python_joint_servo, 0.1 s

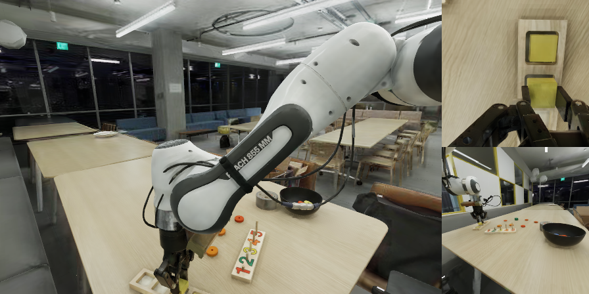R joints 26 29 6 -105 -5 134 12, 552 343 43, -1 0 -100, -38 92 0, 30. Camera 180 566 482, 69 -68 -24, -70 -71 -1
arm.servo_j([0.460, 0.509, 0.101, -1.825, -0.082, 2.345, 0.211])
arm.gripper.move(0.030)

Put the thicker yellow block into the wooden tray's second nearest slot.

arm.servo_j([0.459, 0.525, 0.103, -1.807, -0.086, 2.347, 0.212])
arm.gripper.move(0.000)
